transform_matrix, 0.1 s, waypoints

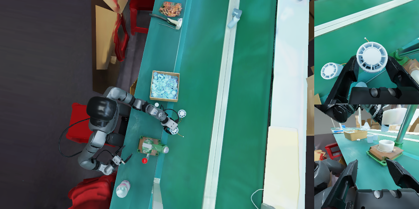R 138 -176 56, 54 84 -10, 84 -54 0, 66. L 408 12 120, 65 -39 -65, -48 -87 4, 53. Camera 322 -117 1432, -4 20 -98, 98 20 0
right matrix: 0.057 0.839 0.540 0.138 0.085 -0.543 0.835 -0.176 0.995 -0.001 -0.102 0.056; gripper: 0.066
left matrix: 0.584 -0.484 0.652 0.408 -0.290 -0.874 -0.390 0.012 0.759 0.039 -0.650 0.120; gripper: 0.053

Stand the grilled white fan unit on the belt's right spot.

right matrix: 0.065 0.845 0.531 0.138 0.088 -0.535 0.840 -0.176 0.994 -0.008 -0.109 0.056
left matrix: 0.597 -0.410 0.690 0.444 -0.261 -0.912 -0.316 0.018 0.759 0.009 -0.651 0.089; gripper: 0.043
